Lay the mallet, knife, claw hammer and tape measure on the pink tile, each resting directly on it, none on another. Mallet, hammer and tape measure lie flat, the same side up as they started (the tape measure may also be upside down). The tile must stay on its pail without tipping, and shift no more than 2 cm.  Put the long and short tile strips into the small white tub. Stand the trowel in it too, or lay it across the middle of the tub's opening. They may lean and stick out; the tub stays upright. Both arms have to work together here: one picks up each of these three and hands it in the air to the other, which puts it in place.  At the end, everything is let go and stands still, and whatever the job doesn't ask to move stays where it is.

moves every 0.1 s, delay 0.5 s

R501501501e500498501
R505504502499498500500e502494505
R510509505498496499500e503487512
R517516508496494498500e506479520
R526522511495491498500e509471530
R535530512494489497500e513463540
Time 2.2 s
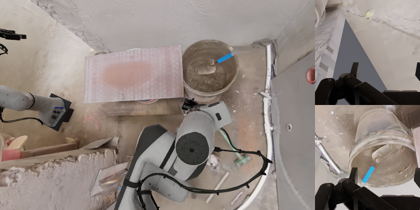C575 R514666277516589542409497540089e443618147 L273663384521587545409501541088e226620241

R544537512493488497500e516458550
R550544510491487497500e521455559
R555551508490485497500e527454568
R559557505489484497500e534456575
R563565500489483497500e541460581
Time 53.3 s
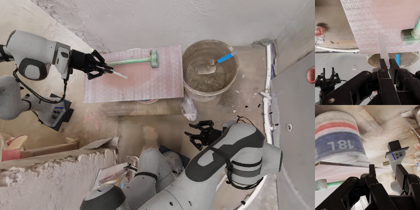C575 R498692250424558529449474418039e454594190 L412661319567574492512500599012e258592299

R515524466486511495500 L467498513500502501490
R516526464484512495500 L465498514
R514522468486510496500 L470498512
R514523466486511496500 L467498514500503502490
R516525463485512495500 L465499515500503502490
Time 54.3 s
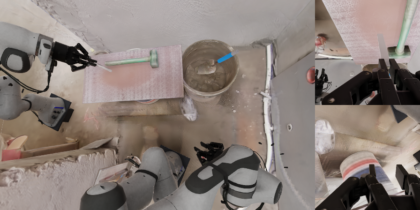C575 R509709230440574532423459451039e450594192 L389662330564576492512501599012e240593298

R517527462485512497500 L465500516502503501490
R514524466486509498500 L470500514502503501490
R515526464485510498500 L467500516502503502490
R517528462484511498500 L465501517502503502490
R514524466486509498500 L470501514502503501490
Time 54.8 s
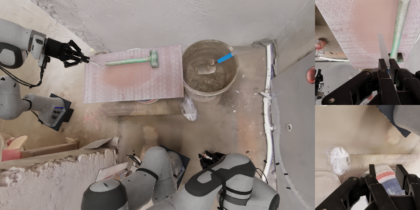C575 R514717220449581530415457471039e450594193 L379663336563577491511502599012e231594296

R515526464486510499500 L468501516502503501490
R516528462484511498500 L466502517502503501490
R514524466486509499500 L470501515502502501490
R514526464485510499500 L468502516502502501490
R516528462484511498500 L466503516502503501490
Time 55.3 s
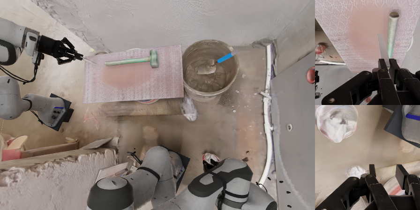C575 R520726210458587525409458493039e454593195 L368664341562578491512502599012e224596294

R514524466486509499500 L471502514502503501490
R514526464486510499500 L469503516502503501490
R516528462485511499500 L466503517502503501490
R515525466486508499500 L471503515502503500490
R515527465486509499500 L469503516
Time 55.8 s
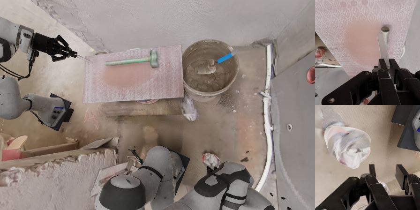C575 R526734199465592518409462515039e461592197 L358667347562578492511502599012e218599292

R517529463485510499500 L468503516502502500490
R516526466486509499500 L471502515502502501490
R514529463488508498500 L470502515502502501490
R513533461489507497500 L470502516502503501490
R511534460490507496500 L470503516502503501490
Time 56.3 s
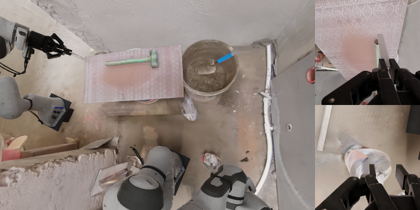C575 R530742189471595510412469535039e470592197 L348669352561579492512502599012e212601290

R507538459493505495500 L469503517502503500490
R503540459495504494500 L468503517502503500490
R500540461496502494500 L469503516502502500490
R496542463498500494500 L468503516
R494542465499499494500 L469502516502502501490
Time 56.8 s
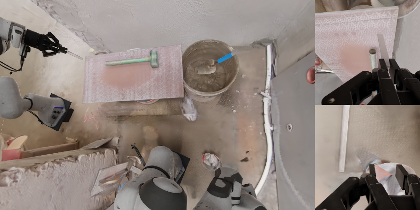C575 R535751178478597501417480552039e482594195 L338672357561579492511502599012e208604287

R494540468500499494500 L470502515502503501490
R495532477500498496500 L477500512502503501490
R497529482501497496500 L480500511502503501490
R501525486501496496500 L482500510502503501490
R503523487501496496500 L483500510
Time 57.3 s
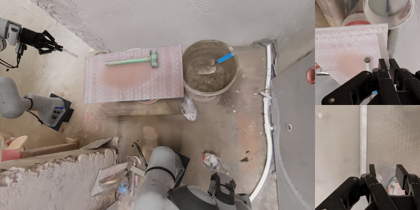C575 R535763164488599499421492560039e496598190 L328675363561579492511501599012e206606284

R503522488501496497500 L484499510
R503520490501496498500 L485498509
R503518492501496498500 L487497508
R504517494501496498500 L488497507
R504516495501496498500 L488497507
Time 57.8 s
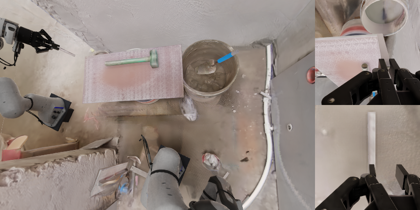C575 R532771157495600499422497562039e504604181 L322676366560580492512501599012e204607283

R504516495502496498500 L488497507
R504515496502495499500 L488497507
R504513497501495499500 L490497506
R505511499501495500500 L491496505
R505510502501494500500 L493496505
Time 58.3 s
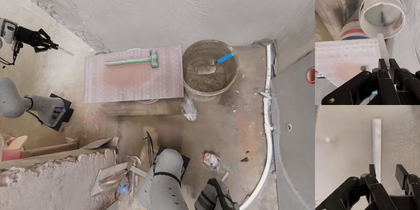C575 R532775153499600499423500564039e507607175 L319677368560580492512501599012e204608282

R505509503501494500500 L493496505
R505508503501494500500 L493496505
R505508503501494500500 L493496505
R504507502501495500500 L494495504
R503506501501497500500 L496495504
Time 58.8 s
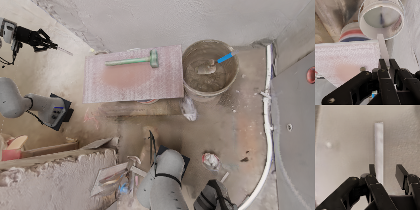C575 R531777151500600499424500565039e507609171 L318678368560580492512501599012e204608282

R501504500 L499496503
L500498502
hold
hold
R500498500
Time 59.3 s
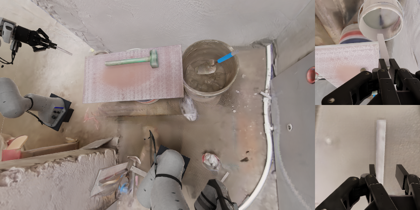C575 R532779152500600500421500561039e509611171 L316677369560580492514500599012e204608281

R500498500
R500498500
R500498500
R500498500
R500498500
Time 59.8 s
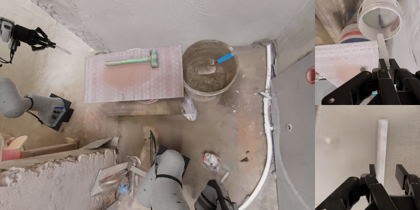C575 R532779152500600500420500561039e509612169 L316676369560580492514500599012e203608281

R500498500
R500498500
R500498500
R500498500
R500498501
hold
R499499501
R498499502
R498500502
R505505512 L508513500
R513510523 L515527501
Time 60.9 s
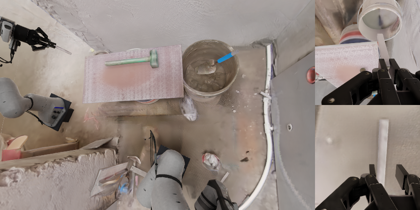C575 R533779151500600500420500561039e509611170 L316676370559580492514500599012e204608282

R518514528500499500500 L518534503
R517521526 L522542503
R514527519 L523545503
R510529511 L522542503
R507528503 L522544503
R506525499 L522544504
R505521498 L520542504
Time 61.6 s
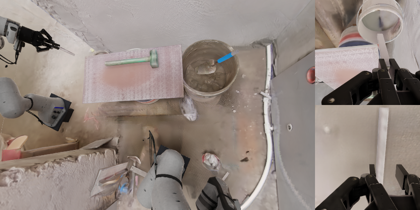C575 R536780158500600501419500559039e512612171 L319684370558581491515500599012e206605287

R505517498 L520543504
R504515498 L519545505
R504513498 L518542505
R504513498 L517544506
R504512498 L518544507
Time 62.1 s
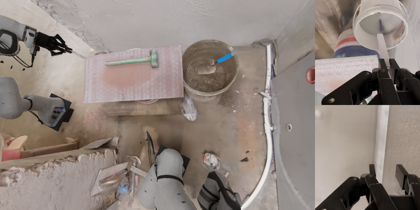C575 R538786161500600502419499558039e517617171 L328699370559580491516500599012e214600299

R503512498 L517541508
R503511498 L516542507501497503490e554496530
R503511498 L516544507502497505490e562496524
R503511498 L513542507502497506490
R503511498 L512544507503498508490
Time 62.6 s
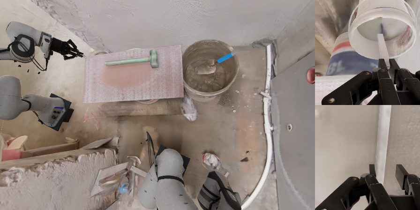C575 R538787161500600502419499558039e519619170 L336714370560579490516501599012e226597314

R503510499 L510543506504498509490
R502508499 L508541505504497509490
R501505499 L504532503503497506490e520513528
R500501498 L503529500501496505490
R499499497 L501527499499496503490
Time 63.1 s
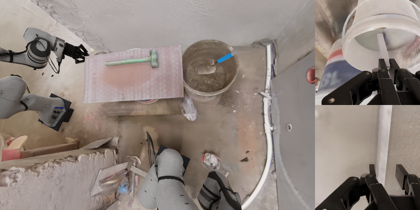C575 R538788161500600501419500559039e520620170 L343729370557581489516502599012e243597325

R499498498 L502528498498496503490
R499498499 L501524497497496501490
R499498500 L501522497497496501490
R500498501 L500521497497496501490
R500498501 L500520497497496501490
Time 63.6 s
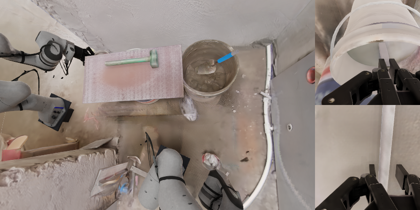C575 R539791161500600500420500560039e523623170 L347739372549587494517497599012e256599331

R500498501500500500491 L500520497498496501490
R500498501500500500491 L500520497498496501490
R500498501500500500493 L500520497498496501490
R500498501 L500519497497496501490
R500498501500500500493 L499516497497497501490
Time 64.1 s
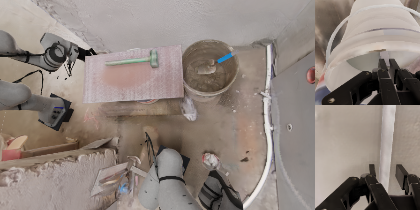C575 R539791161500600500420500560039e523623170 L348743371548588494517498599012e259602336

R499498501500500500493 L498513497498497501490
R499498501500500500495 L497512497498496501490
R499498501 L496511497498496501490e495509515
R498499501 L496511497498496500490e494509515
L495511497498497500490
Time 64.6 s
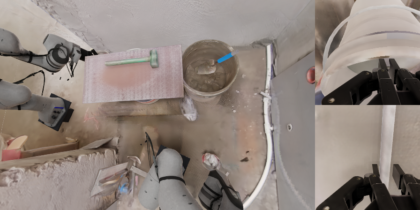C575 R539791161500600500420500560027e523623170 L349746371547588494516498599012e260604339

L495508497
L496504498
L497501500
L497500500
R501500499500500500494 L497500500
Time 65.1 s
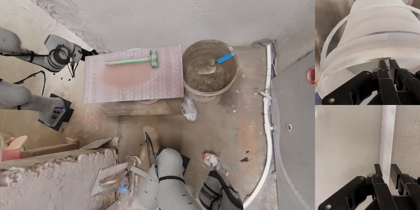C575 R539791161500600500420500560022e523623170 L349748371546588494514499599012e261605341

R501500499500500500494 L497500500
L497500500
L497500500
L497500500
L497500500
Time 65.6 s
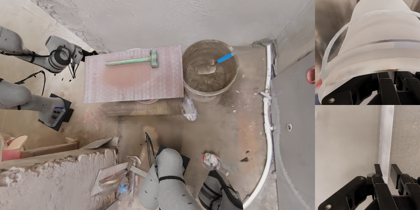C575 R539791161500600500420500560021e523623170 L349749371547588494513500599012e260606343

L497500500
L498500500
L498500501
L498500501
R500500500500500500484 L498500501500500501514
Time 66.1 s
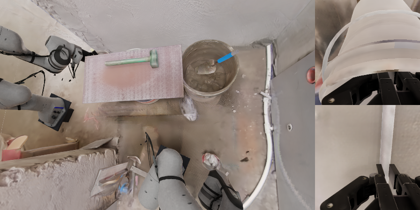C575 R539791161500600500420500560016e522623170 L349749370547588493513500599012e260607343

R500500500500500500484 L498500501500500501507
R500500500500500500485 L498500501500500501507
L497501500
L497501500
L498501500
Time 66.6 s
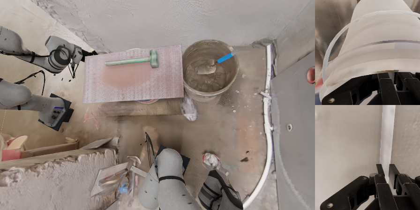C575 R539791161500600500420500560016e522623170 L349749370547588493514500599012e260606343

L498501500
L498501500
L498501500
L498501500
L498501500
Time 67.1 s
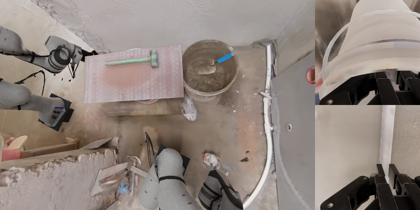C575 R539791161500600500420500560016e522622170 L349749371547588494514500599019e258606342

L498501500
L498501500
L498501500
L498501500
L498501500
L498501500
L498501500
L498501500
L498501500
L498501500
L498501500
L498501500
L498501500
L498501500
R500487500 L492483501499500497500
R500473500 L486464503499500494500
R500458506501500501490 L482449504499500492500
R497463507 L486455503500502493500
R496456513501499502490 L488453500500503493500e476476449
R496449527502498503490 L490449494500504494500e468480449
R497442540503497505490 L490440492500504493500e451486449
R498434548503497505490 L487432491500503495505e440490444
R499430552503496505490 L485426489500502496505e432495439
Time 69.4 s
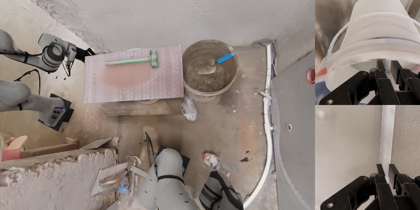C575 R540784160501600500420501560016e517616174 L343739374554584494510501600019e251602336

R498428553503496504490 L484418487500501497507e427501433
R495447538502498503490 L489430488500501497500e437503445
R495448536503498502490 L488426487e437508441
R494448538503498503490 L487426484501501498500
R496442544504498504490 L486426482
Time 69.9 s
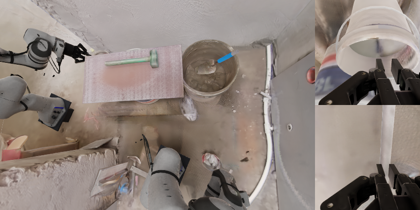C575 R542767172495600503418494556016e501602187 L337725373557582493511501599024e239596320

R499436549503497504490 L487426479501500499507
R502433550503497503490 L488427478501500500507
R503432550503496503490 L496429474501500500508
R504433550504497503490 L504430472
R501441545505496503490 L514442473
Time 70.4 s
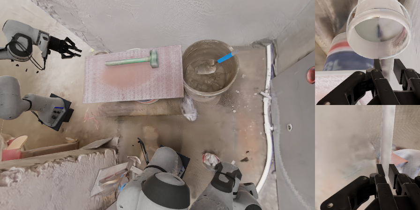C575 R542747187489599506416488553016e477593200 L332703371558581493511501599028e222597302

R499449541505495503490 L520453474
R498456537505495504490 L523464476502501503500
R498470526504496503490 L517475483501501503500
R495473527506494503490 L523479482501501503500
R489473530508491504490 L529479480
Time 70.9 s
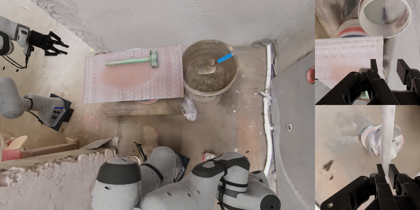C575 R543724205484598508414482548016e455593206 L331680364560580493510501600038e211603287

R487472532509489504490 L534479478500502501500
R483471534512485503490 L542478476
R480472534513483502490 L547479476
R481477528513485502490 L544481479
R480478527513484502490 L546481479501501500500
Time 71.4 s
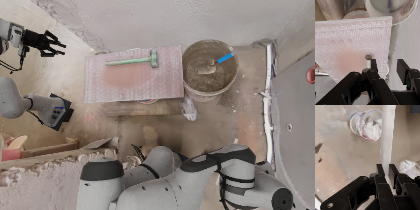C575 R540712216480597512412477541016e445595205 L337673358560580494509500600038e210603285

R478478528514483502490 L548480478
R481481526513485501490 L544481480
R480479528513484501490 L547481478500500499500
R477478529514483502490 L549480476
R480480526512485502490 L545482478
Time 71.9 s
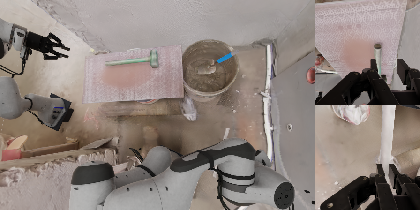C575 R533704227474595519407470521016e439597202 L348669350559580493511501599038e213601288

R479479527513485502490 L547481476500501499500
R479477529514483502490 L550480474
R482479526513485502490 L546481476500501498500
R481478527513484502490 L548480474
R479477529514483502490 L550480473
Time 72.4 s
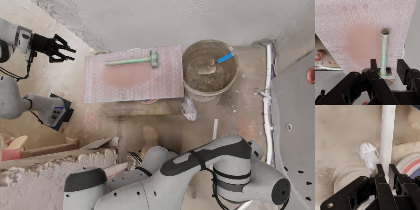C575 R524699236467591526406466499016e435599198 L361665344560580493511501599038e220598291

R482479526513485502490 L546481475
R481478527513485502490 L548481473500501498500
R480477528513484502490 L551480471
R483479525512486502490 L546481473
R482479525512486503490 L549481471500501498500
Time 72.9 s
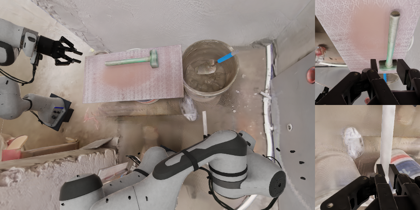C575 R515693246459586531409465476016e432600193 L373661337561579493511501599038e228595293

R481479525513485503490 L551480470
R484482522512487503490 L546481472500502498500
R483482524512487503490 L548481470
R481482525512486504490 L550480469500501498500
R484484523511487504490e514494503 L546481471
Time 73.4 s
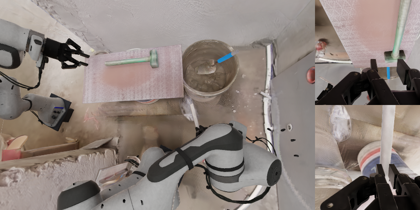C575 R507687255451581533416467456016e433601189 L386658331562578493512500599038e237593295

R483484524511486505490 L548481470
R482485526512485506490 L550481469501501498500
R484487524511486506490 L545482472
R483488526511485506490 L547481470
R481488527511484506490 L549481469501502498500
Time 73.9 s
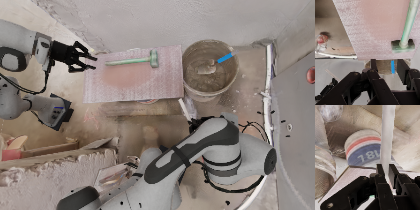C575 R498683262443575534426472439016e434600186 L399654324563577491512501599038e246592296

R484489525510486506490 L545481470
R483488526510486506490 L548481469
R481487528511485506490 L550480467
R484488525510486506490 L545481469
R482488527511485506490 L547480467501501498500
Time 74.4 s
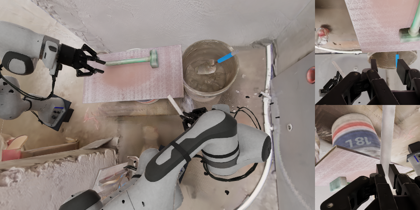C575 R490679269434568532439477425016e438599185 L411651317564576491513501599038e256592297

R481488528511485507490 L549480466
R484489526510487506490 L544481469
R483489527510486506490 L545481467500502498500
R484489526510486506490 L544482467
R484489526510486507490 L542482468
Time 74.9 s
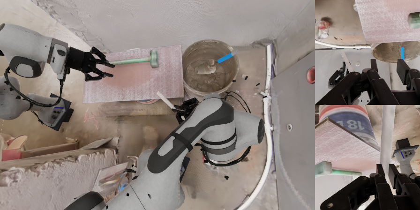C575 R481676276426561527454483413016e444597186 L424647310565575491513501599038e266594299

R491491521508490506490 L532484472
R493492519507492505490 L528485474
R495492517507493505490 L525485476
R494492517506493505490 L523485476
R494492516506493504490 L521486476
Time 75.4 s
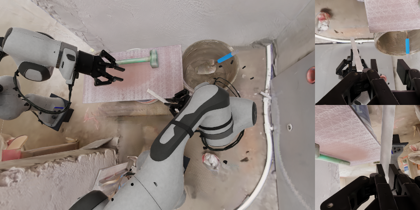C575 R473674283419555521469490405016e450595189 L437644304567574491514500599038e276596300

R496493515505494504490 L518487478
R497494514505495504490 L516488479500501500500
R497494514504495504490 L515488479
R497494514504496504490 L514488479
R497494514504496504490 L514488479
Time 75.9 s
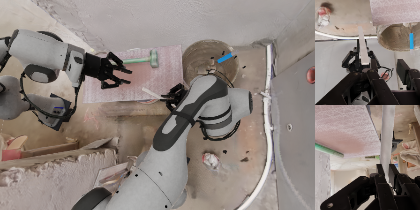C575 R469672287416551517478495403016e454594192 L445642300567574490514500599038e283599300

R499495512504497503490 L512488480
R501495511504497503490 L509489482
R502496509503498503490 L507490483
R502496509503499503490 L505490484
R502496509502499503490 L504490484
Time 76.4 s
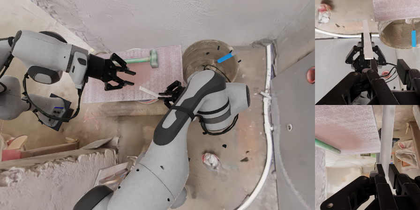C575 R466671289414550514482497402016e455593193 L448641298567573490514500599038e287601300

R502496509502499503490 L504491484
R503497507502499502490 L504492485
R503498505 L503495490
R502499503 L502498496
hold
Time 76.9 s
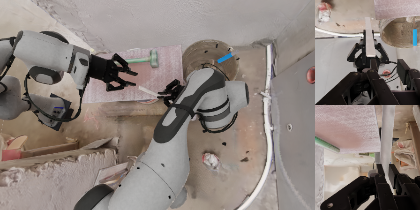C575 R466671290414549514484499401016e457593194 L449640298567573490515500599038e288602300

hold
R501500498
R501500498
hold
hold
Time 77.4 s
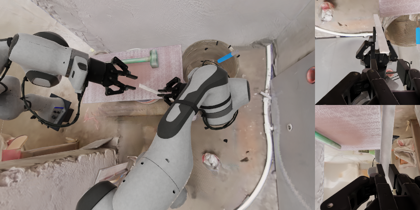C575 R466670292413547513485500401016e458592196 L451638294567574490515500599038e289602299

hold
hold
hold
hold
hold
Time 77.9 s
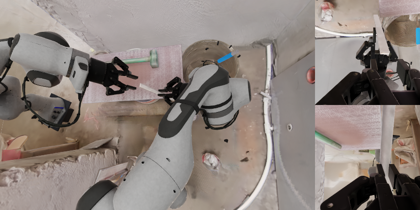C575 R467670292413547513485500401016e458592197 L451638294567574490515500599038e290602299

hold
L503508499
R499501498 L507516498
R499502499 L510521498
L510520499
L511518499
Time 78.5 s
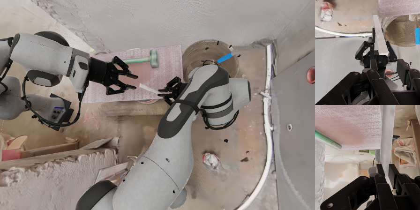C575 R467670292413547514485501401016e458592196 L451638294567574490515500599038e290602300

L511514499
L510512498
L510510498
L510510498
L509507498
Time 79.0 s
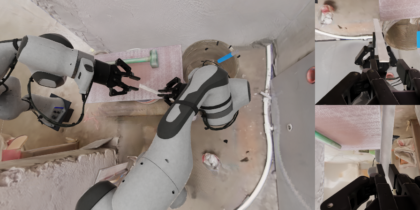C575 R467670292413547513485500401016e458593196 L452644294565575489515501599038e291603300

L509508498
L509508498
L509506498
L508505498
L507503497500501497462
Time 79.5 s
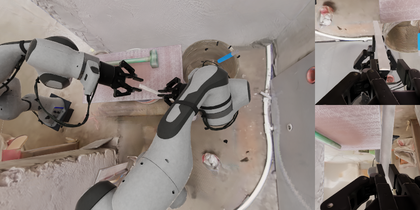C575 R467670291413547513485500401016e458593196 L454648294565575489515501599038e293604300

L506501497500501497462
L506501497501501497465
L506501498501501498475
L506501501501500498482
L505501501501500498483
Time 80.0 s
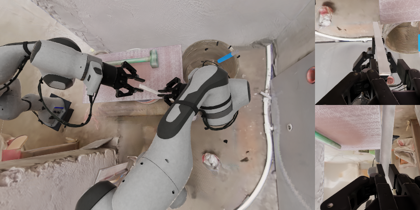C575 R467670291413547513485500401016e458593196 L454649294565575489515501599034e294605300

L504501501500500498483
R498500500 L504501501
R497499499 L503500500
R496499499 L502500500
R496499499 L502500500
